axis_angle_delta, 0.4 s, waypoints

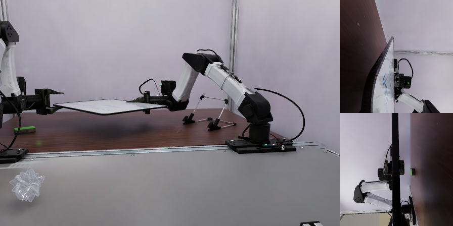R 439 1 89, -1 100 1, -6 1 -100, 4. L 405 286 109, 65 -76 -3, 4 0 100, 53. Camera -802 14 270, 97 -15 -18, -15 -99 0

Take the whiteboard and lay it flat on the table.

right position: 0.1 0.0 -0.1; rotation: -0.61 -0.78 -0.13 3.6; gripper: 0.0
left position: -3.9 4.3 0.8; rotation: 0.75 -0.43 -0.51 8.4; gripper: 6.2
